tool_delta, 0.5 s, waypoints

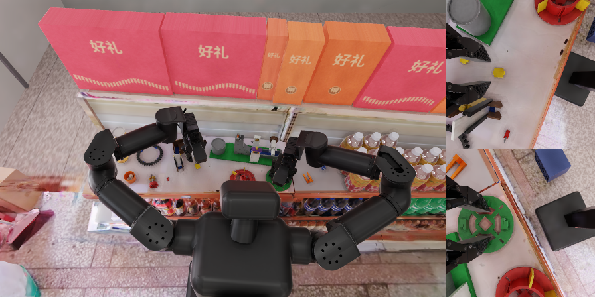R 266 1076 507, -1 100 -1, -90 0 44, 48. L -116 1036 590, 0 100 0, -95 0 -33, 38. Camera 1088, 1 85 53, 100 -1 0

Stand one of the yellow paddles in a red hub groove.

R500500480501500499501 L500500500500500500501
